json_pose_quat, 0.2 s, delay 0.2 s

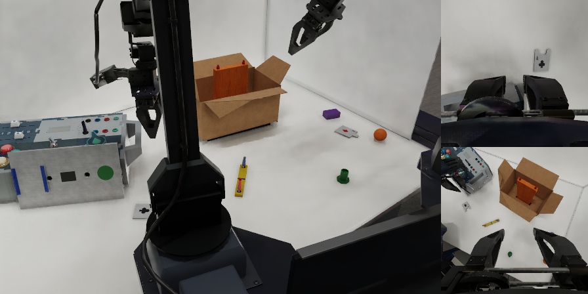R 320 -85 289, 39 32 -86, 59 -81 -3, 66. L 323 264 149, -16 5 -99, -91 38 17, 24. Camera -395 415 586, 76 -33 -56, -39 -92 0
{"right": {"position": [0.320, -0.085, 0.289], "rotation": [0.096, -0.918, -0.297, -0.244], "gripper": 0.066}, "left": {"position": [0.323, 0.264, 0.149], "rotation": [0.054, 0.553, -0.829, -0.065], "gripper": 0.024}}

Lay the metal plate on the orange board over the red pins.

{"right": {"position": [0.380, -0.082, 0.304], "rotation": [0.070, -0.939, -0.262, -0.213], "gripper": 0.067}, "left": {"position": [0.338, 0.320, 0.162], "rotation": [0.058, 0.574, -0.813, -0.076]}}
